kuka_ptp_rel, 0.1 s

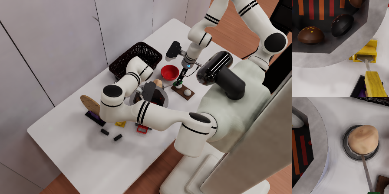R joints 103 68 -6 113 -97 38 85, 285 -123 159, 17 5 -98, 28 -96 0, 39. L joints -76 -72 -26 -95 113 -75 73, 407 200 185, 35 17 -92, -45 89 0, 35. Camera -96 540 1202, 36 -39 -85, -74 -68 0

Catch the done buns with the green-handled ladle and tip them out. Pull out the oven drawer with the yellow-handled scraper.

R: PTP_REL {A1 -0.49, A2 0.67, A3 -0.28, A4 -0.38, A5 -0.93, A6 -0.19, A7 0.60}
R: GRIP(39.7)
L: PTP_REL {A1 0.54, A2 -1.00, A3 0.62, A4 0.16, A5 1.15, A6 0.33, A7 -0.80}
L: GRIP(35.6)
